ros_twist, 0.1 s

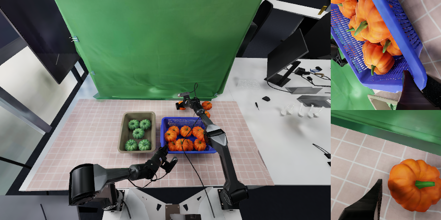R 628 -109 48, 59 20 -78, 32 -95 0, 97. L 225 43 92, 66 -28 -70, -52 50 -69, 18. Camera -68 57 852, 62 -3 -78, -1 -100 3

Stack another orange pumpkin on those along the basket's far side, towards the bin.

right_twist: {linear: {x: 0.003, y: 0.004, z: -0.049}, angular: {x: 0.00, y: 0.00, z: 0.00}}
right_gripper: {position: 0.098}
left_twist: {linear: {x: 0.000, y: 0.000, z: 0.000}, angular: {x: 0.00, y: 0.00, z: 0.00}}
left_gripper: {position: 0.013}
